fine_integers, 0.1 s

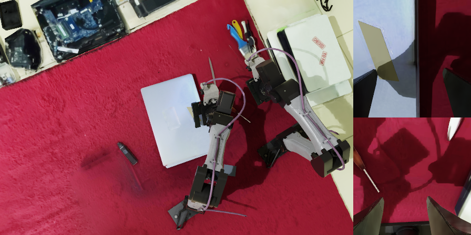R 219 -230 134, 33 -1 -95, -5 -100 0, 53. L 271 -12 44, 47 6 -88, -30 -93 -22, 82. Camera 188 153 1461, 10 -5 -99, -56 -83 -1
21880,-23007,13419,30924,-746,5188,5265,27107,-1226,4428,-28647,5178,-6901,8203

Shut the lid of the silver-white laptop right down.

21890,-22999,13427,30917,-730,5193,5290,26382,-2273,6489,-29466,5133,-6643,8074
